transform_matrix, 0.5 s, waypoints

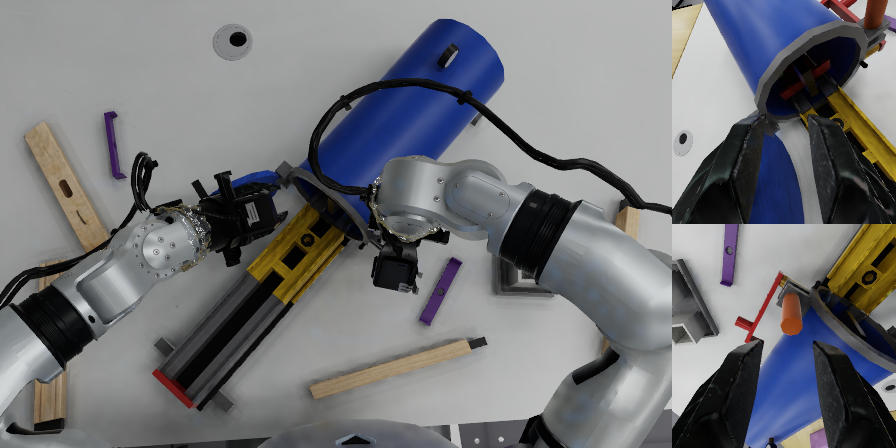R 269 -60 185, 6 0 -100, 23 97 1, 30. L 306 73 170, 41 -64 -65, -91 -26 -32, 25. Camera 123 12 839, 23 -1 -97, -4 -100 0
right matrix: -0.972 0.228 0.063 0.269 0.228 0.974 -0.002 -0.060 -0.062 0.013 -0.998 0.185; gripper: 0.030
left matrix: -0.037 -0.912 0.409 0.306 -0.725 -0.257 -0.639 0.073 0.688 -0.320 -0.651 0.170; gripper: 0.025

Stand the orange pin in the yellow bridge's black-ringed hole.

right matrix: -0.972 0.230 0.058 0.269 0.230 0.973 -0.002 -0.060 -0.056 0.012 -0.998 0.184
left matrix: 0.230 -0.712 0.664 0.291 -0.279 -0.702 -0.655 0.039 0.932 -0.034 -0.360 0.123; gripper: 0.026
